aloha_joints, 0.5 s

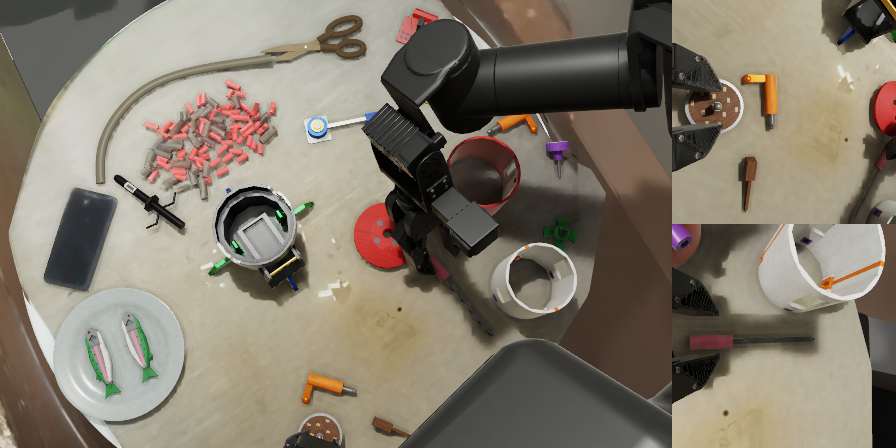R joints -51 -47 84 -85 19 -51 78, 228 -192 30, -45 -1 -89, -1 100 0, 37. L joints -49 66 -116 -143 59 31 42, 130 90 50, 27 -42 -87, -83 -56 1, 33. Camera 182 20 1005, 17 -13 -98, -61 -79 0
[-0.856, 1.154, -2.021, -2.496, 1.035, 0.548, 0.739, 0.30, -0.896, -0.813, 1.472, -1.481, 0.335, -0.892, 1.367, 0.34]

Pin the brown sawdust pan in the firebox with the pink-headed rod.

[-0.846, 1.121, -2.015, -2.464, 1.036, 0.537, 0.746, 0.00, -0.881, -0.794, 1.478, -1.452, 0.360, -0.904, 1.346, 0.00]
